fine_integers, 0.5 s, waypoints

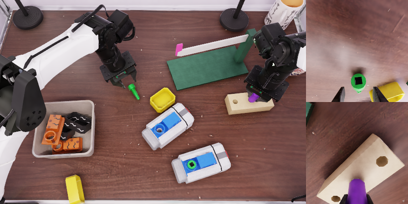R 333 -308 71, 2 -1 -100, -62 -79 0, 21. L 399 79 37, -10 -31 -95, 45 -86 23, 36. Camera 3 0 723, 43 0 -90, 0 -100 0
33284,-30788,7069,29625,-10236,314,2133,39899,7929,3685,27741,6406,-2492,3552

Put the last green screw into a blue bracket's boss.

33261,-30789,7050,29615,-10234,284,0,39772,7773,2401,27677,6650,-2562,3600
